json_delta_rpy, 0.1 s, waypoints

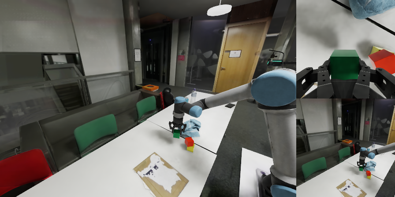R 597 -2 132, 0 0 -100, -92 -40 0, 47. Camera 289 706 720, 61 -71 -36, -76 -65 -2

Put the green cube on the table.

{"arm": {"position": {"x": 88.0, "y": 35.5, "z": -60.0}, "rotation": {"roll": 0.0, "pitch": 0.0, "yaw": 6.9}, "grip": 0.08}}
